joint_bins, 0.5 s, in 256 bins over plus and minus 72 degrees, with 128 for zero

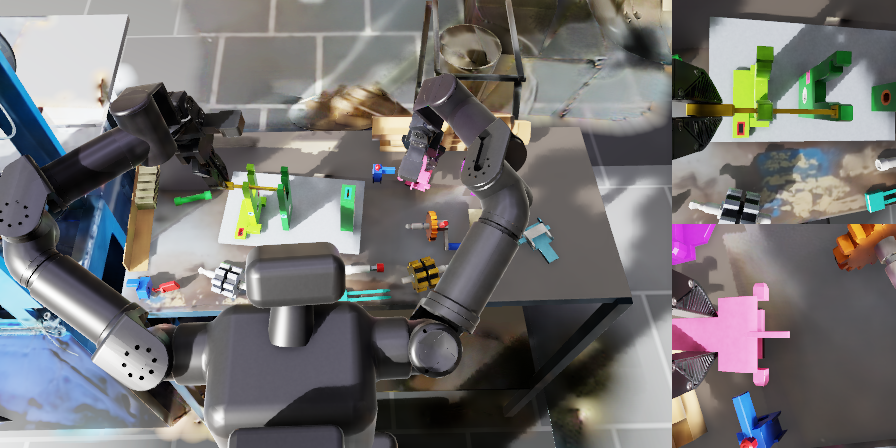R joints 59 -147 -39 -63 2 -41 48, 589 -303 74, 23 -9 -97, 40 92 1, 30. L joints -124 52 -108 -108 38 44 -75, 455 180 196, -3 -25 -97, -99 12 0, 12. Camera -323 -65 1276, 52 -1 -85, -2 -100 0

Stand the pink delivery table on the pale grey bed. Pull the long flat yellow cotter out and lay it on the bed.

128 128 128 128 128 128 128 39 128 131 127 129 126 125 126 0
